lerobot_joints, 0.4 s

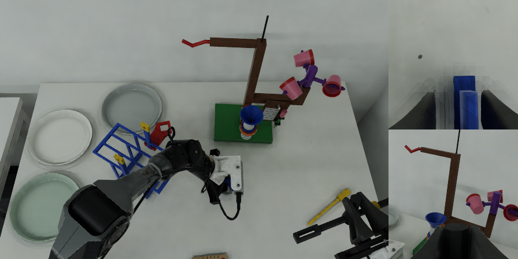R joints 48 8 -30 -50 38 37, 167 -264 347, 94 33 -2, 33 -94 13, 16. L joints -40 126 -89 -39 44 77, 324 -83 26, -2 -50 -87, -100 4 0, 31. Camera -12 5 912, 50 0 -87, 0 -100 0
{"right_j1.pos": 47.7, "right_j2.pos": 7.7, "right_j3.pos": -30.2, "right_j4.pos": -49.9, "right_j5.pos": 37.6, "right_j6.pos": 36.5, "right_grip.pos": 18, "left_j1.pos": -40.0, "left_j2.pos": 125.9, "left_j3.pos": -89.4, "left_j4.pos": -38.6, "left_j5.pos": 44.2, "left_j6.pos": 77.0, "left_grip.pos": 34}

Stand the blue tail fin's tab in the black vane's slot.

{"right_j1.pos": 47.7, "right_j2.pos": 7.7, "right_j3.pos": -30.2, "right_j4.pos": -49.9, "right_j5.pos": 37.6, "right_j6.pos": 36.5, "right_grip.pos": 1, "left_j1.pos": -40.1, "left_j2.pos": 125.8, "left_j3.pos": -89.4, "left_j4.pos": -37.9, "left_j5.pos": 44.5, "left_j6.pos": 76.4, "left_grip.pos": 1}
